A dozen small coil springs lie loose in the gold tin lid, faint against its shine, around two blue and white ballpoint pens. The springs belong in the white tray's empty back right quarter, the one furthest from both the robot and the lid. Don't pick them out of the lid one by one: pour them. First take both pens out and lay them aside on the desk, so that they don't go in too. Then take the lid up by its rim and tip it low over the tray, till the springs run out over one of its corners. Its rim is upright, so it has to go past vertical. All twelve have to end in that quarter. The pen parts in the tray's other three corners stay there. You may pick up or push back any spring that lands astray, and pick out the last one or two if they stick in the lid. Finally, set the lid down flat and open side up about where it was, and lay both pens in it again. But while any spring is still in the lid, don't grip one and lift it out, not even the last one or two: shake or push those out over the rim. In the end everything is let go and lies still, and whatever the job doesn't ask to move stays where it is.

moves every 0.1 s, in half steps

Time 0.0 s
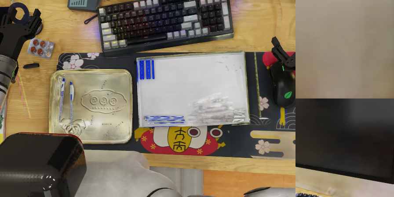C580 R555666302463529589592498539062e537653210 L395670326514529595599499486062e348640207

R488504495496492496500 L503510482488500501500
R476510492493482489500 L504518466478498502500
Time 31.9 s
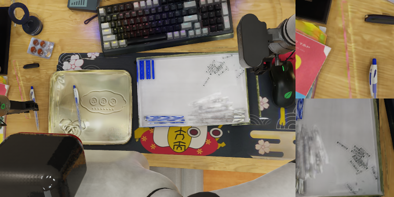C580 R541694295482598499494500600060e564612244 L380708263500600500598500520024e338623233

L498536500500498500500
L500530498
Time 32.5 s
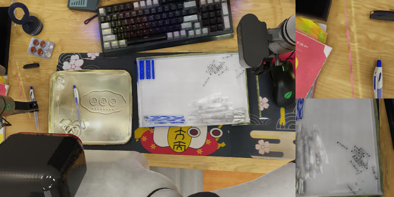C580 R541694295482598499494500600060e564612244 L380713263500600500598500521008e339625231

L504504498500500498493
L502504498500500498493
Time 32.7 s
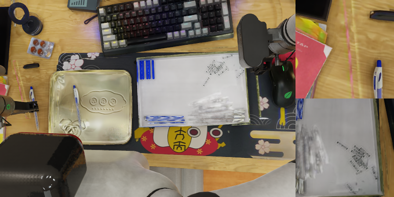C580 R541694295482598499494500600060e564612244 L380713263500600500598500521008e339625231

L502502498500500500493
L502488498
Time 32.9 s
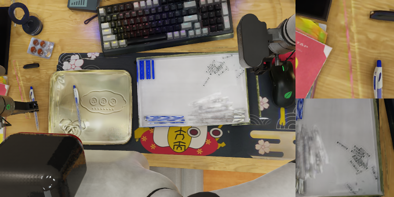C580 R541694295482598499494500600060e564612244 L380713263500600500598500521008e339625231

L502476498
L500460502
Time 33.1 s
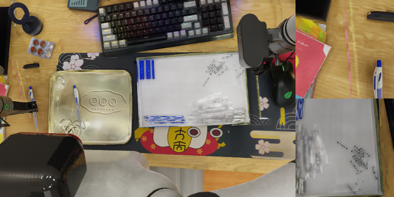C580 R541694295482598499494500600060e564612244 L381709263500600500598500521008e338624232

L498452500
L496470500
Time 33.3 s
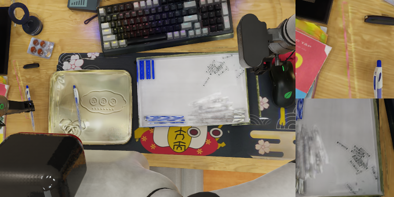C580 R541694295482598499494500600060e564612244 L381705263500600500598500521008e337621233

L496492500
hold
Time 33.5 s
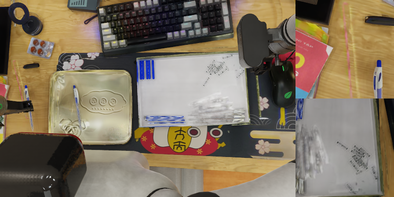C580 R541694295482598499494500600060e564612244 L380704263500600500598500521008e337621234

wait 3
L518502499
L538502501
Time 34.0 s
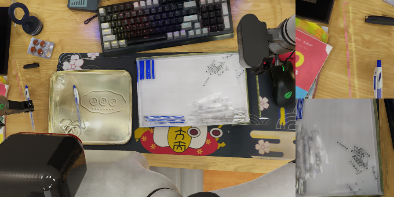C580 R541694295482598499494500600060e564612244 L382705263499600500598501522008e339622236

L580500504
L610500504
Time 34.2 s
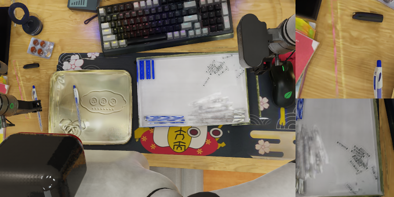C580 R541694295482598499494500600060e564612244 L390705263499600500597502523008e344626242

L614512502500506496493
L600526499500506496493
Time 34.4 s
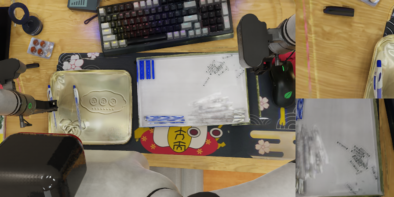C580 R541694295482598499494500600060e564612244 L401706263499600500598501522008e351632249

L556530498
L524528500
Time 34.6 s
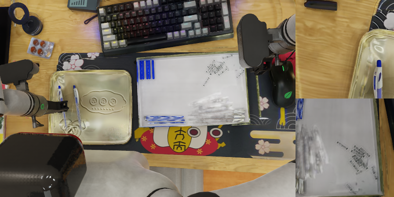C580 R541694295482598499494500600060e564612244 L405709263500600500598500521008e355635251

L504520500
L504512498
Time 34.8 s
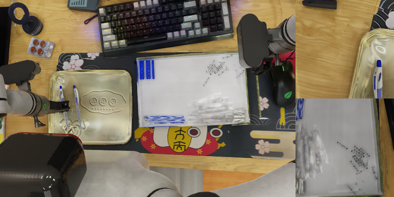C580 R541694295482598499494500600060e564612244 L405711263500600500598500521008e355635251

L504506498
L502502498
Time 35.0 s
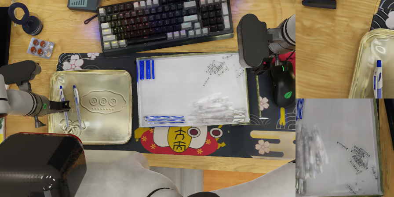C580 R541694295482598499494500600060e564612244 L405711263500600500598500521008e356636250

L502500498500500500517
L502496498500500500517
